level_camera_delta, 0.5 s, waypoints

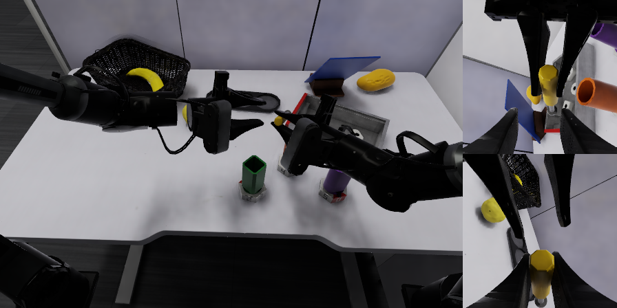R 87 350 367, -64 16 75, 31 -85 44, 15. L 43 340 376, 94 20 27, -8 92 -39, 33. Camera 536, -1 77 63, 100 1 0

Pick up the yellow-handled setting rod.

R552499535460532539485 L529500474448473472501
